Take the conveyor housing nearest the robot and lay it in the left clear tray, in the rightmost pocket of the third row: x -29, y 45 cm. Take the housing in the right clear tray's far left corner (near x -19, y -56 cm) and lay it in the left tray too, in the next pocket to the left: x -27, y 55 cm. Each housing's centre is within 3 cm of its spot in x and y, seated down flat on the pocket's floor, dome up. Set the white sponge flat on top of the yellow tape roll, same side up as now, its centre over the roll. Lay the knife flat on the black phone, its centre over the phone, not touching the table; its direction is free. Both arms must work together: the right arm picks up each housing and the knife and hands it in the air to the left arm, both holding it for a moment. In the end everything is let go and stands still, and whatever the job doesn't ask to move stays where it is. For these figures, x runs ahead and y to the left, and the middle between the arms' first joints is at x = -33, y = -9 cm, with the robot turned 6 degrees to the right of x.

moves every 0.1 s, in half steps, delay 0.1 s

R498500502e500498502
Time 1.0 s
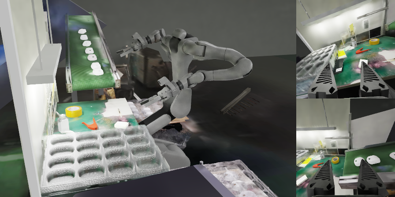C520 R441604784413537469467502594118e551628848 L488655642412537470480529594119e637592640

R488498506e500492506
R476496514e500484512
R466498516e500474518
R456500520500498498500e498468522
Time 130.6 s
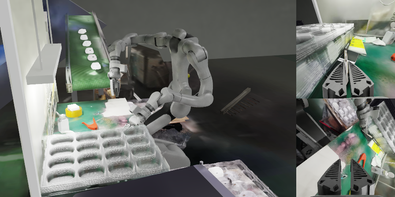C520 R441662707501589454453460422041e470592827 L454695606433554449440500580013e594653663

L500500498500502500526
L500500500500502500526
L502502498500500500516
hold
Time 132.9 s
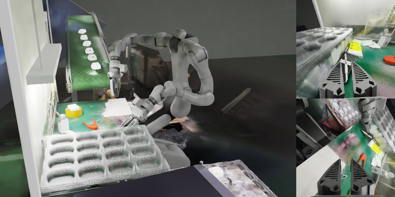C520 R441662707501589454453460422041e470592827 L458685609432553449440500580037e596653665

hold
hold
hold
hold
hold
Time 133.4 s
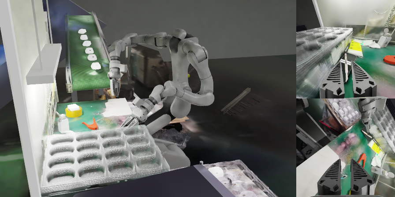C520 R441662707501589454453460422041e470592827 L458685609432553450440500580037e596653665

hold
hold
hold
hold
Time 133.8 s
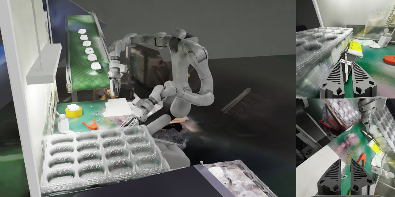C520 R441662707501589454453460422041e470592827 L458685609432553450440500580037e596653665

hold
hold
hold
hold
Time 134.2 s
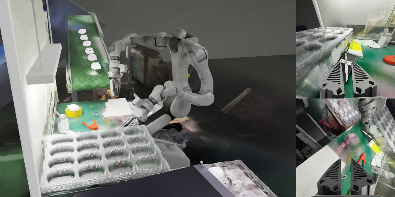C520 R441662707501589454453460422041e470592827 L458685609432553450440500580037e596653665

done
